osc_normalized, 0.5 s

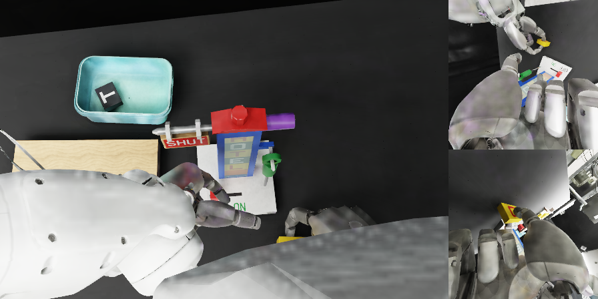R 281 -72 29, 6 52 -85, -98 19 4, 13, tips -41 -85 193, -41 -105 195, -24 -79 96, -4 -83 91, 16 -88 80. L 312 18 203, -31 -60 -74, 63 45 -63, 60, tips -51 60 200, -50 131 200, -25 76 99, -5 79 94, 14 82 84. Camera 191 54 871, 31 -5 -95, -17 -99 0

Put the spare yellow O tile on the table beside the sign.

[0.001, 0.000, -0.008, 0.002, 0.002, 0.014, 0.34, -0.011, 0.017, 0.009, -0.005, -0.015, 0.006, 0.000, 0.000, 0.000, 0.000, 0.000, 0.000, 0.000, 0.000, 0.000, 0.000, 0.000, 0.000, 0.000, 0.000, 0.000, -0.31, 0.000, 0.000, 0.000, 0.000, 0.000, 0.000, 0.000, 0.000, 0.000, 0.000, 0.000, 0.000, 0.000, 0.000, 0.000]
